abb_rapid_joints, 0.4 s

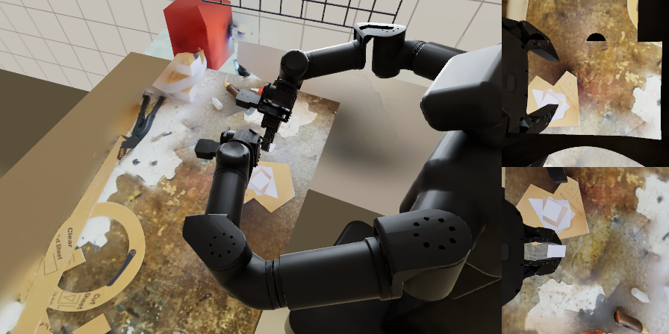R joints -76 -21 86 -65 -136 56 -58, 507 -67 53, 10 2 -99, 29 -96 1, 34. L joints -77 44 -91 -98 162 9 80, 465 139 72, 0 1 -100, 40 -91 -1, 108. Camera 106 524 942, 36 -44 -82, -78 -63 0
T_ROB_R: MoveAbsJ [-76.4,-21.5,86.5,-64.7,-136.4,55.8,-58.3], vmax, fine, tool0;
T_ROB_R: g_MoveTo 34.0;
T_ROB_L: MoveAbsJ [-77.3,43.9,-90.7,-98.1,161.6,8.6,79.6], vmax, fine, tool0;
T_ROB_L: g_MoveTo 107.8;

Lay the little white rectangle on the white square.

T_ROB_R: MoveAbsJ [-69.2,-14.0,81.6,-71.2,-140.5,42.5,-72.5], vmax, fine, tool0;
T_ROB_R: g_MoveTo 19.1;
T_ROB_L: MoveAbsJ [-77.9,61.7,-90.7,-105.5,160.5,21.1,75.8], vmax, fine, tool0;
